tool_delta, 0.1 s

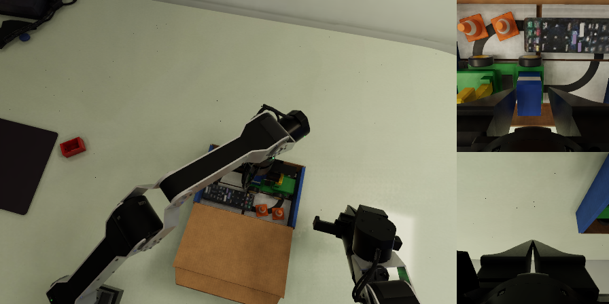R 262 656 108, 18 70 69, -97 0 25, 0. L 62 703 204, 0 100 0, -97 0 25, 37. Camera 771, -1 94 35, 100 1 0

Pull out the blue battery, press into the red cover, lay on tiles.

R500500500 L499502477506494508499
